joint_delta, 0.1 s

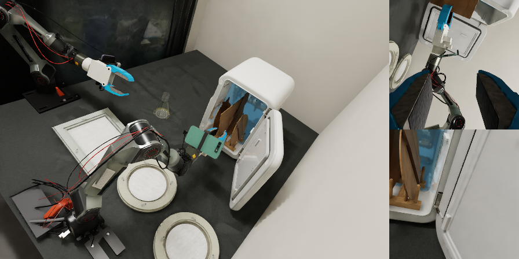R joints -16 118 -53 -26 -60 136, 593 -252 153, 94 32 -15, 35 -90 26, 34. L joints 44 63 -21 43 -46 -11, 269 46 234, 55 -84 -1, 36 22 91, 51. Camera -44 -707 863, 52 50 -69, 83 -50 27

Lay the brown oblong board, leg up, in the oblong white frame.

R509513472501517507499 L500500500500500500499
